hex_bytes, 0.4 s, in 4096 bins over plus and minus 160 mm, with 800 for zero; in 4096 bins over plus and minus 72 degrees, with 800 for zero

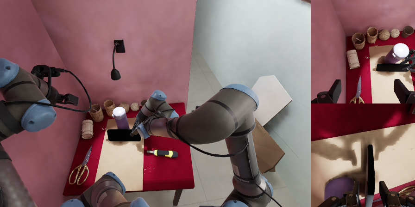R -165 868 549, -54 80 -26, 0 -31 -95, 37. L -390 503 464, -1 87 49, 100 2 0, 88. Camera 937, -2 74 67, 100 3 0

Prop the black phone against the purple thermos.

7C88077AA800800800842800800800800800800000
